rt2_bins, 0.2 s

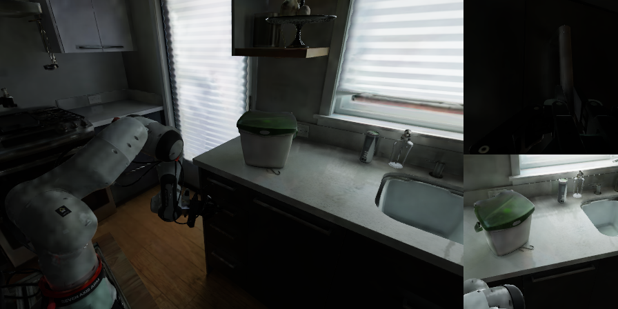R 624 159 -230, 84 -46 -28, -34 -5 -94, 15. Camera 27 -575 548, 61 66 -44, 73 -68 -1

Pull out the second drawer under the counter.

0 111 125 128 128 137 129 255
